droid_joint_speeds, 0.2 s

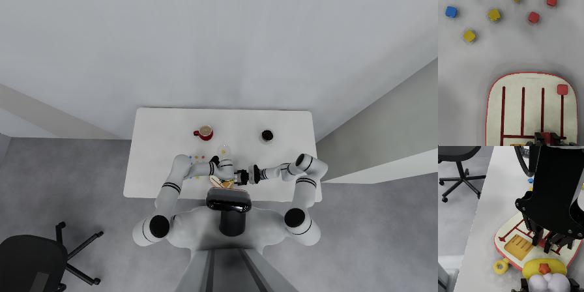R joints 56 89 -32 67 58 39 -172, 235 -86 26, 3 70 -71, 100 -4 0, 53. L joints -76 -121 153 62 116 67 45, 240 -19 33, 0 -3 -100, 75 -66 2, 13. Camera 46 22 1264, 30 -1 -95, -3 -100 0

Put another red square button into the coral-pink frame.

[0.00, 0.00, 0.00, 0.00, 0.00, 0.00, 0.00, 0.25, -0.26, 0.00, 0.18, -0.22, -0.36, -0.21, 0.05, 1.00]
